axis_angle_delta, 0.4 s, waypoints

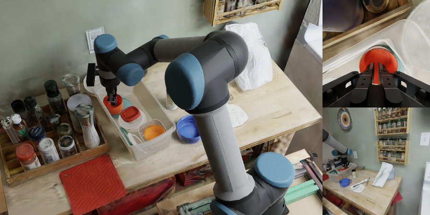R 547 333 71, 0 0 -100, 94 -34 0, 9. Camera -400 508 1201, 58 -23 -78, -36 -93 0

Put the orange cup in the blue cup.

position: -0.1 0.1 -1.4; rotation: -0.15 0.39 0.91 0.3; gripper: 0.9
